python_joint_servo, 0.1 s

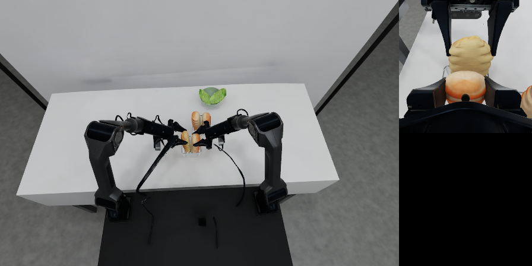R joints 14 121 -55 85 51 37, 297 -23 125, -3 81 -58, 100 3 0, 50. L joints -17 115 -53 -83 50 -44, 304 34 146, 3 -81 -59, -100 -6 4, 60. Camera -190 -13 1071, 48 -3 -87, -5 -100 1
right.servo_j([0.244, 2.111, -0.964, 1.482, 0.887, 0.653])
right.gripper.move(0.050)
left.servo_j([-0.304, 2.014, -0.931, -1.441, 0.865, -0.771])
left.gripper.move(0.060)

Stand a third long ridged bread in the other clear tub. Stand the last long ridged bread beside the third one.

right.servo_j([0.233, 2.116, -0.949, 1.498, 0.897, 0.630])
right.gripper.move(0.080)
left.servo_j([-0.303, 2.018, -0.918, -1.444, 0.873, -0.757])
left.gripper.move(0.086)
